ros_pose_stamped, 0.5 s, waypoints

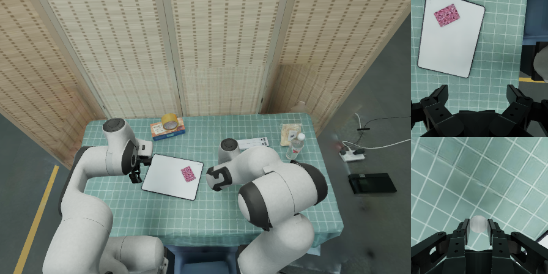R 381 -130 83, 0 -2 -100, -46 89 -2, 26. L 322 249 308, -4 -1 -100, -100 -1 4, 85. Camera -107 -43 1251, 53 1 -85, -2 -100 -3
right_pose: {position: {x: 0.3807, y: -0.1297, z: 0.0826}, orientation: {x: 0.235, y: -0.972, z: 0.008, w: 0.002}}
right_gripper: {position: 0.0258}
left_pose: {position: {x: 0.3221, y: 0.2487, z: 0.3083}, orientation: {x: 0.712, y: -0.702, z: -0.010, w: 0.016}}
left_gripper: {position: 0.0849}

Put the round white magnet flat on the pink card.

right_pose: {position: {x: 0.4242, y: 0.0507, z: 0.0742}, orientation: {x: 0.222, y: -0.975, z: 0.002, w: 0.002}}
right_gripper: {position: 0.0000}
